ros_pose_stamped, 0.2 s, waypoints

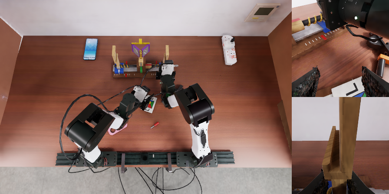R 508 -98 91, 99 1 -13, 1 -100 0, 21. L 339 -7 72, 68 -62 -39, -66 -75 5, 51. Camera 38 5 903, 31 0 -95, 0 -100 0
right_pose: {position: {x: 0.5080, y: -0.0982, z: 0.0911}, orientation: {x: -0.753, y: -0.003, z: -0.658, w: 0.005}}
right_gripper: {position: 0.0206}
left_pose: {position: {x: 0.3387, y: -0.0070, z: 0.0716}, orientation: {x: 0.783, y: -0.283, z: 0.511, w: 0.214}}
left_gripper: {position: 0.0506}

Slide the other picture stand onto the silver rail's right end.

right_pose: {position: {x: 0.5079, y: -0.0986, z: 0.0911}, orientation: {x: -0.753, y: -0.003, z: -0.658, w: 0.003}}
right_gripper: {position: 0.0397}
left_pose: {position: {x: 0.3390, y: -0.0069, z: 0.0717}, orientation: {x: 0.783, y: -0.283, z: 0.511, w: 0.214}}
left_gripper: {position: 0.0513}
